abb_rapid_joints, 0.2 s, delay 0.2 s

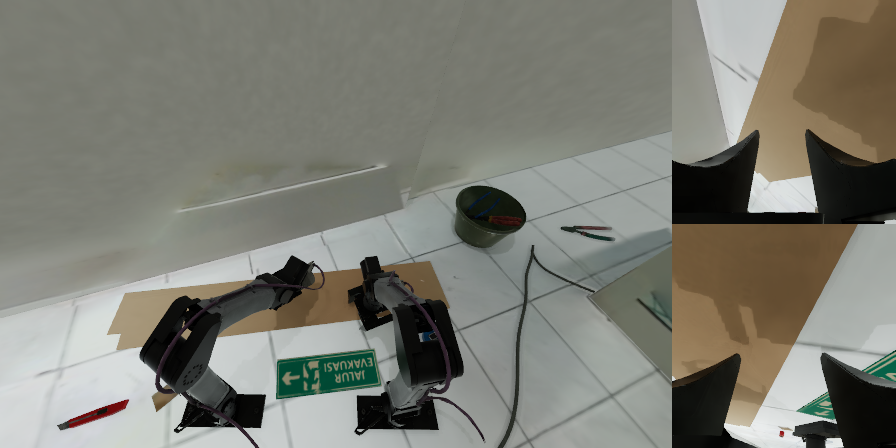R joints 10 94 49 -37 -2 78, 268 -138 27, 13 6 -99, -91 -38 -14, 86. L joints -31 94 53 -26 -31 32, 326 156 73, 55 27 -79, -65 -46 -61, 50. Camera -85 -64 895, 65 0 -76, 1 -100 1
T_ROB_R: MoveAbsJ [10.5,93.8,49.1,-37.5,-2.0,78.2], vmax, fine, tool0;
T_ROB_R: g_MoveTo 86.5;
T_ROB_L: MoveAbsJ [-30.7,94.4,53.1,-25.9,-30.9,31.8], vmax, fine, tool0;
T_ROB_L: g_MoveTo 50.1;

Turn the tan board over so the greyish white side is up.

T_ROB_R: MoveAbsJ [9.2,95.3,48.2,-34.3,-2.3,78.8], vmax, fine, tool0;
T_ROB_R: g_MoveTo 87.0;
T_ROB_L: MoveAbsJ [-36.6,93.3,50.8,-20.4,-36.2,42.7], vmax, fine, tool0;
T_ROB_L: g_MoveTo 49.6;
